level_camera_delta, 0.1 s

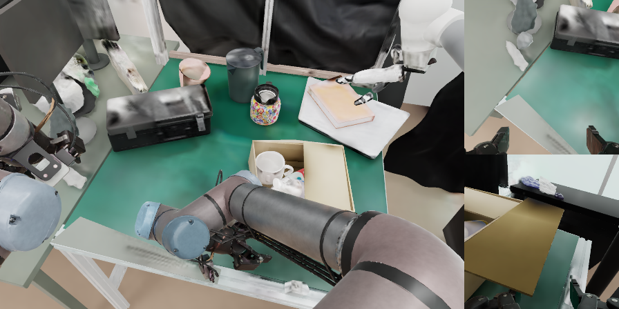R 78 768 347, 83 55 4, 15 -15 -98, 60. L -361 521 410, -5 94 35, 93 -9 37, 87. Camera 892, 0 76 65, 100 0 0

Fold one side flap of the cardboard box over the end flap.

R501477498500500500501 L500500500500500500501
